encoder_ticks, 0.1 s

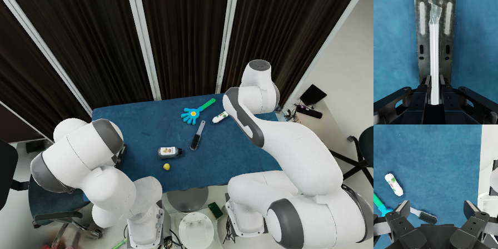R joints 1 -41 0 -153 -1 111 46, 327 -249 310, -1 -1 -100, -100 0 1, 85. L joints 22 -2 11 -170 1 168 1, 268 419 44, 0 -1 -100, -24 -97 1, 13. Camera -176 36 1155, 50 -3 -86, -10 -100 -2
2058,1582,2044,307,2040,3316,2567,85,2294,2027,2177,110,2058,3965,2061,13

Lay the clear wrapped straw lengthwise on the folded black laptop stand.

2058,1582,2044,307,2040,3316,2567,85,2293,2031,2177,111,2055,3966,2063,13
